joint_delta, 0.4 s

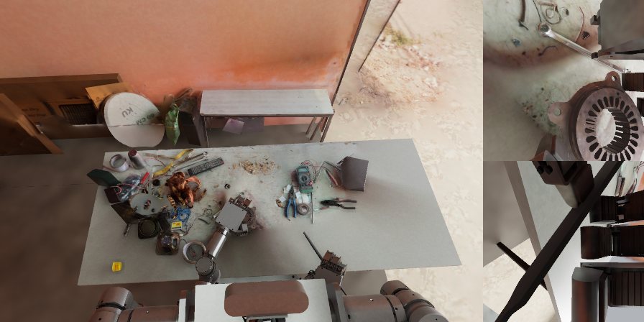R joints -149 112 -129 79 3 96 106, 175 -326 58, 44 -39 -81, -46 68 -58, 0, tips -61 -84 120, -60 -95 119, -31 -93 95, -6 -90 64. L joints -59 -116 -73 100 -73 -18 -64, 382 44 80, -10 -9 -99, 99 -6 -10, 83, tips -58 71 137, -88 182 129, -52 182 130, -11 105 32. Camera 32 41 1298, 47 -1 -88, -5 -100 -1

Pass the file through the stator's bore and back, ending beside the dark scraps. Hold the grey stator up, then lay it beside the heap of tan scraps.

R483446457591515412503500t500500500i500500500r500500500 L499501485519472472472497t500500500i500501500m500501500r500500500
